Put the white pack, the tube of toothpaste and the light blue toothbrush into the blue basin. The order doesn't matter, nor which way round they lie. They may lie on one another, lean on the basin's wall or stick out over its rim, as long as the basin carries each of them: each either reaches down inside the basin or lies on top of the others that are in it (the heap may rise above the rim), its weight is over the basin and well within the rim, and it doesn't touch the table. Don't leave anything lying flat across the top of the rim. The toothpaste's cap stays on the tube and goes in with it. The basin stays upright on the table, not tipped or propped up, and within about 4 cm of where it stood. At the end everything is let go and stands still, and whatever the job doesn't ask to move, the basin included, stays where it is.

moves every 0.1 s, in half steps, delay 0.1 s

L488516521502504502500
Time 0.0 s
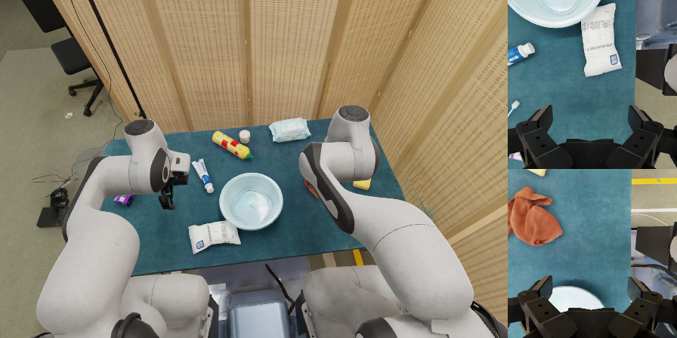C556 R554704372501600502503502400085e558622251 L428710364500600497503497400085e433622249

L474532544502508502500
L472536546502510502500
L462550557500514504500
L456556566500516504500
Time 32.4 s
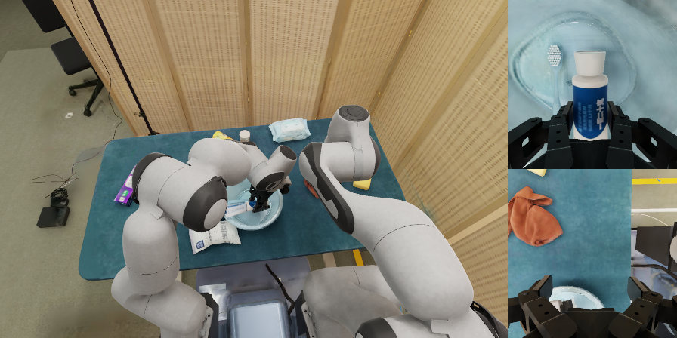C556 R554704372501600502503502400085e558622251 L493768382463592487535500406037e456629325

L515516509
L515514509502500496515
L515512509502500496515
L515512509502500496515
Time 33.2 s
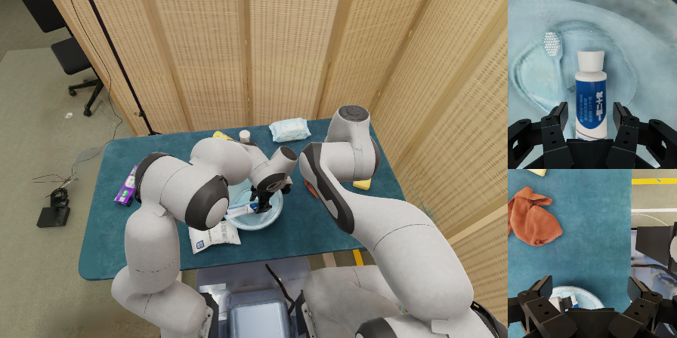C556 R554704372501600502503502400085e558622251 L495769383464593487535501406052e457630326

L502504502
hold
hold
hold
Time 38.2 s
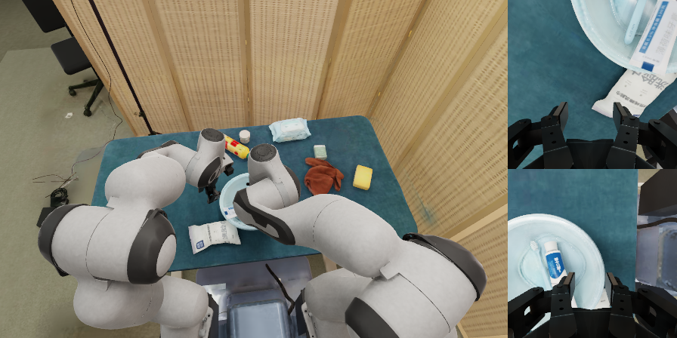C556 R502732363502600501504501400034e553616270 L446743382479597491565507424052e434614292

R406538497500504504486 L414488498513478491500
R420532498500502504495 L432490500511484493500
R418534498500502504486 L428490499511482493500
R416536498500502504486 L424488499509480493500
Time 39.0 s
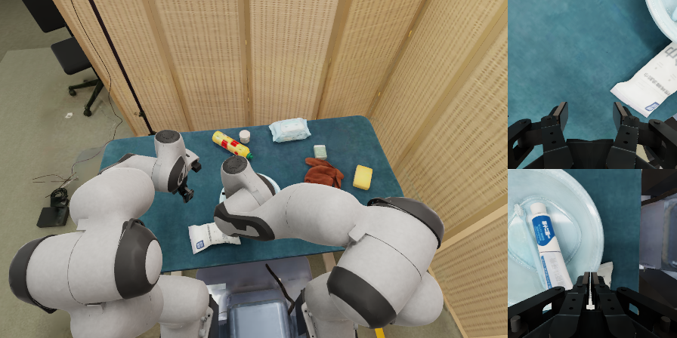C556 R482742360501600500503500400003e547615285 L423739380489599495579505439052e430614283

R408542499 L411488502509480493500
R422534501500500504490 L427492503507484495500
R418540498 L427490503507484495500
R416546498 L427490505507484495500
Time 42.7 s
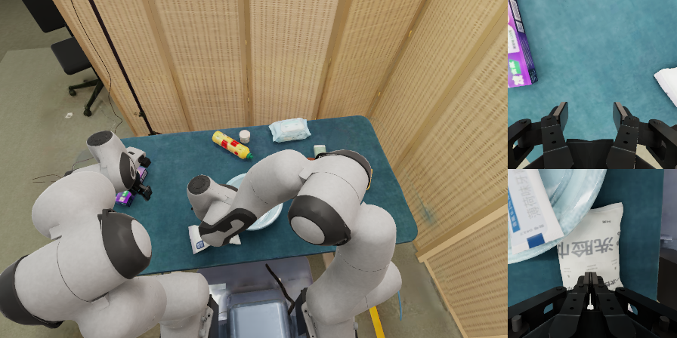C556 R454763358500600500503500400001e533624318 L388735380499600499591500460052e426614283

hold
L502502498
L502502496
L502502496
L502502498
L502502498
R498514498
R496532498
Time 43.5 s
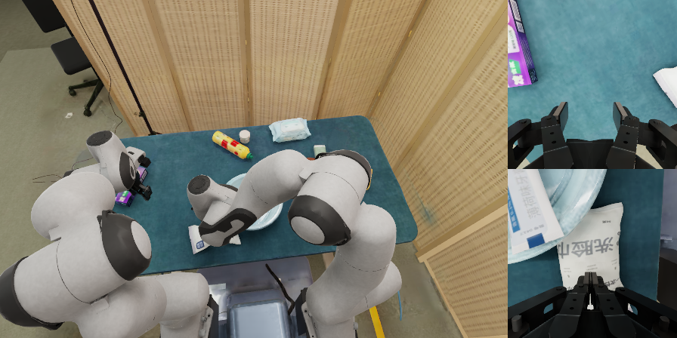C556 R454763358500600500503500400001e533624319 L388734379500600499591500460052e426614282

R496540498
R496548496
R498546498
R498542500
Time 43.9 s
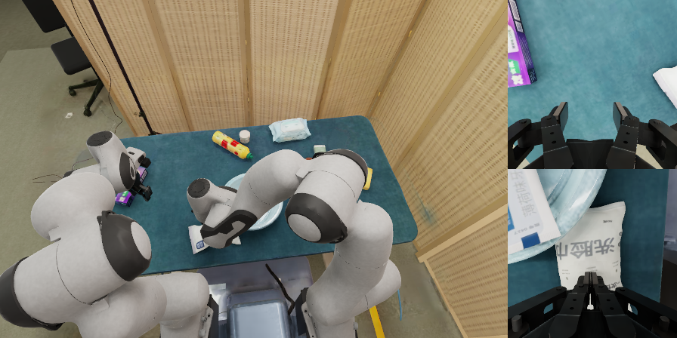C556 R454766357500600501504501400001e532625320 L388734379500600499591500459052e426614282

R498538502
R496534502
R494530501
R494526501
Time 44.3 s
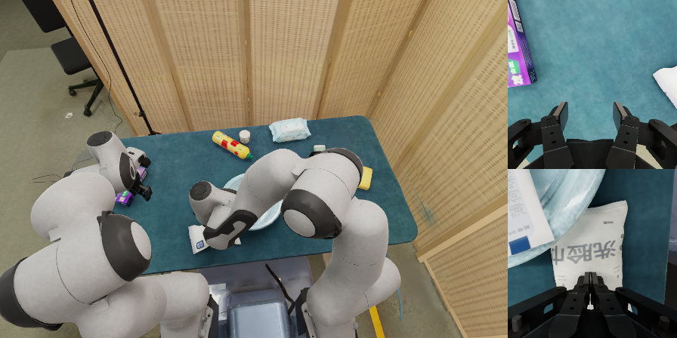C556 R454770357500600501504501400001e531627323 L388734379500600499591500459052e426614282

R482522500
R468520499
R450520497
R440520496
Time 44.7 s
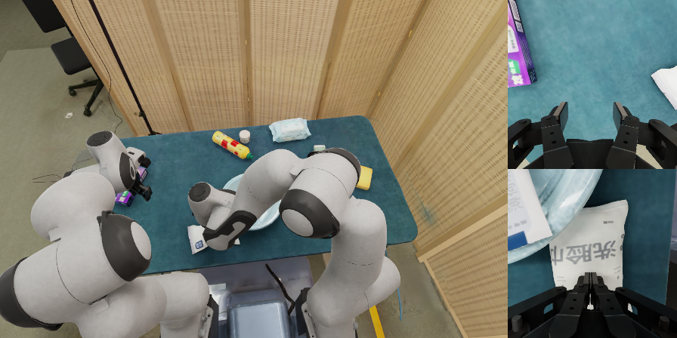C556 R452771357500600502504502400001e529628323 L388734379500600499591500459052e426614282

R432520498
R430522497496502496499
R428522499496502496499
R426522499496504496499
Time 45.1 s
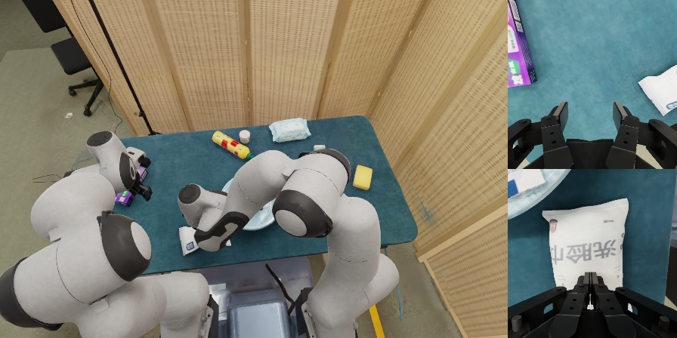C556 R443770355498600502504502400001e525631325 L388734379500600499591500459052e426614282

R430524499494504495499
R434524500497502494499
R442524503497502494499
R449524503497502494499
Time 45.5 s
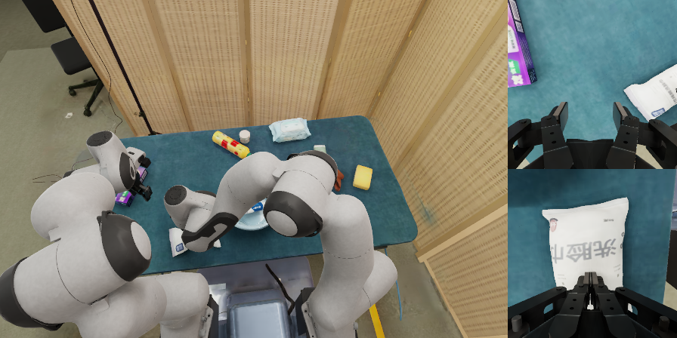C556 R433770354498600502504502400001e521634326 L388734379500600499591500459052e426614282

R467508505496502496499
R481494506496502496499
R493464505496504496499
R500438502497504494499
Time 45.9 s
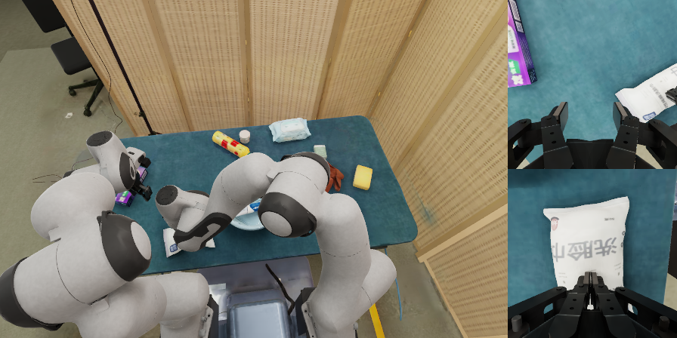C556 R427769355498600502504502400001e518636327 L388734379500600500591500459052e426614282

R504444498496502496499
R507458495496500496499
R513478495494500495499
R515494493492500495499
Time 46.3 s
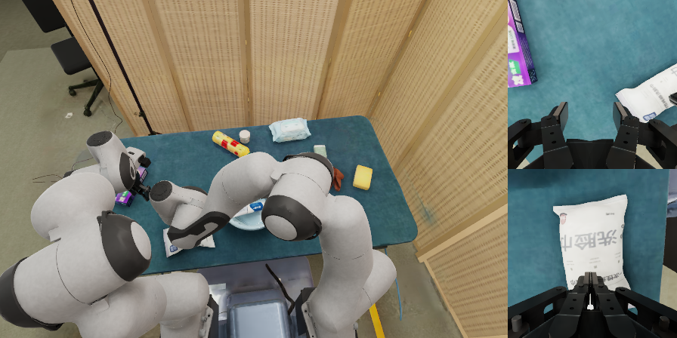C556 R425762355498600503503503400001e519634324 L388734379500600500591500459052e426614282

R515502493492500495499
R515502495492500495499
R510500497494500497499
R506500499
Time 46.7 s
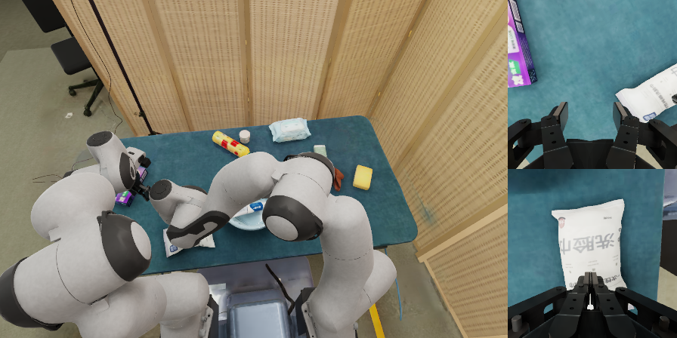C556 R427762355500600501502501400001e520633324 L388734379500600500591500459052e426614282

hold
hold
hold
hold
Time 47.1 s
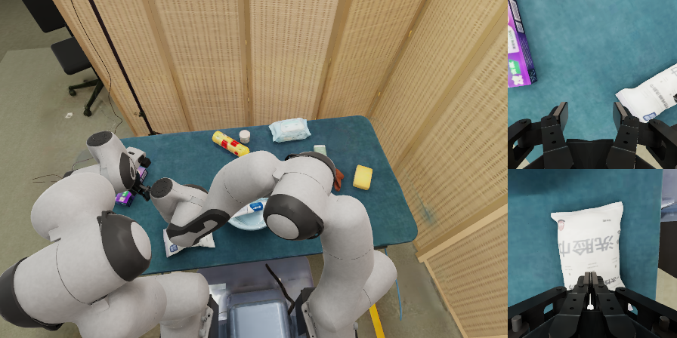C556 R427762355500600500503500400001e521633325 L388734379500600500591500460052e426614282

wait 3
R522488506500496500499 L512516477499496492500
R543476514500492500499 L526532454498492484500
R543476514500492500499 L524530456497492486500
R559478518502490500499 L529532445498492480507
R571484517502488500499 L534532439496490474507
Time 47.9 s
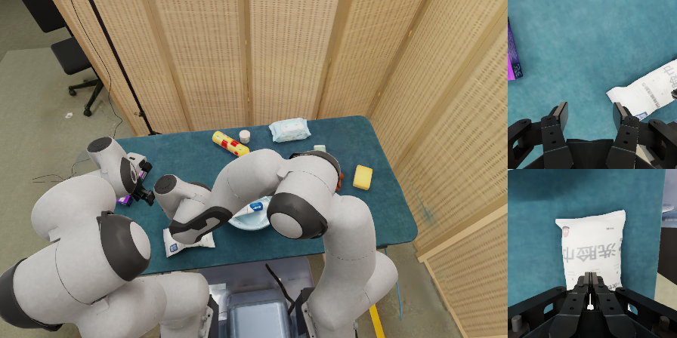C556 R431760357500600499506499400001e523632324 L391739375505600497593494464053e425614282

R569490513502488500499 L534530439497492472505
R569500515502488500499 L536532433495492465514
R563508514504486502499 L543534428494492461514
R547510510504488504499 L538526439495494467512
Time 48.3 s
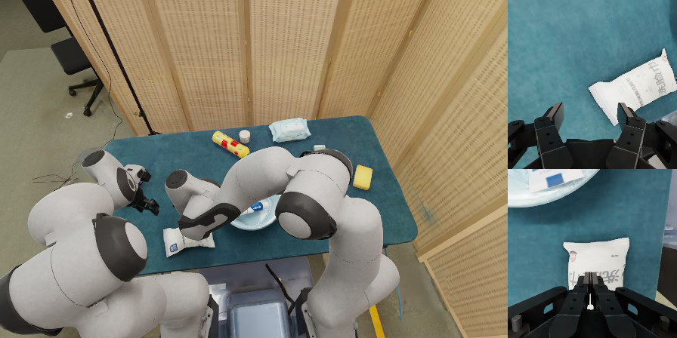C556 R441760360502600498512498401001e527629323 L396745366518598496594481472065e424614280

R537516508503490506499 L540532437493494467516
R529518509503492506499 L542534440491494465512
R525518508503494506499 L539536443491496465510
R519514508506496505499 L531540453493498471500
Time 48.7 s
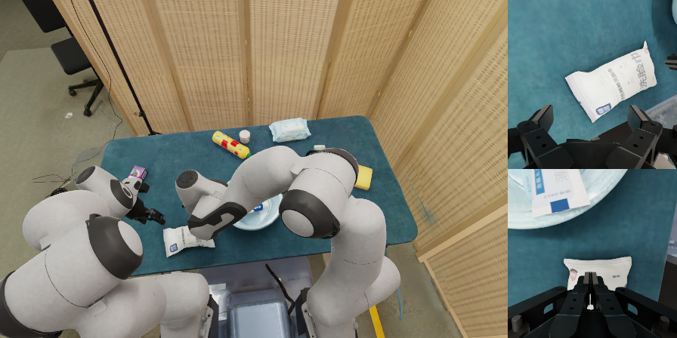C556 R447763361502600498516497401001e529628323 L401751357534594494592466479084e423615280

R513510509506496505499 L521540466494500479500
R507506511506496505499 L517536473496502484500
R505504513506496505499 L514532481495504485500
R505504513506496505499 L509528487497504490500
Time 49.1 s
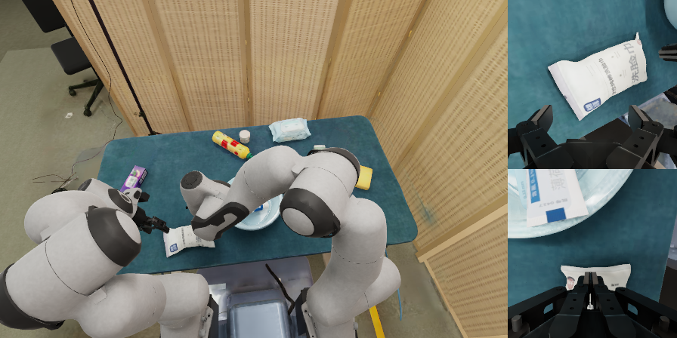C556 R449765360502600497518497402001e530628324 L405756351543590493589457484085e422615284

R505504513506496505499 L507524491499506490500
R505506513506498505499 L505520492499506492500
R503506512508498503499 L503520492501504492500
R503504512508498503499 L501518494501504492500
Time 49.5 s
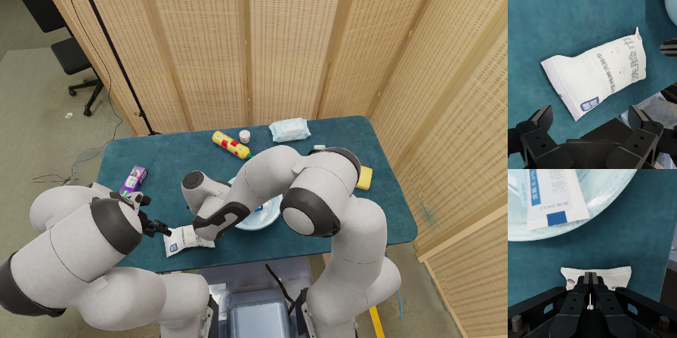C556 R450766361502600497518497402001e530628324 L406760349546588491587453485085e421615289

R503504512508498503499 L501518494501504494500
R501504512506498505499 L500514498503504494500
R499504512506498505499 L498508500502506496500
R499502512506498505499 L498506504502506496500
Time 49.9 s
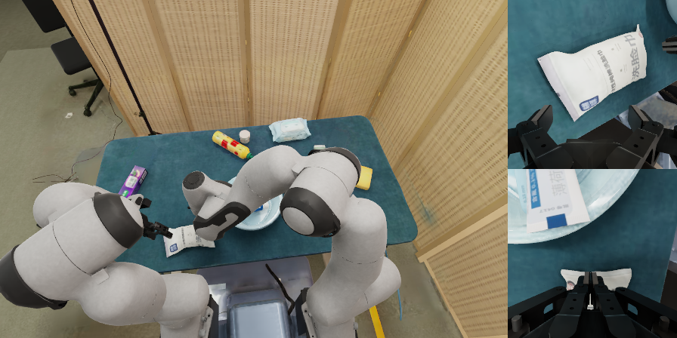C556 R451766361502600497518497402001e530628324 L407762348548587491586451486085e421615291

R499502512506498505499 L496502504504506498500
R499502512506498505499 L495502506504506498500
R501502510506498503499 L495502506504504498500
R501502506 L495502506
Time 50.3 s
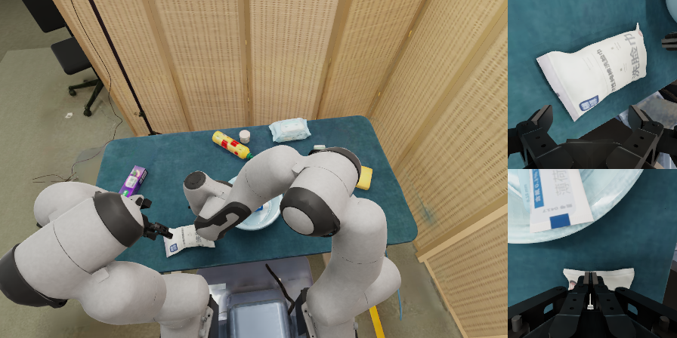C556 R450766362500600498519498402001e530628324 L407762348548587491586451485085e421615292

L496502504
L496502504
R496498498
R498498498
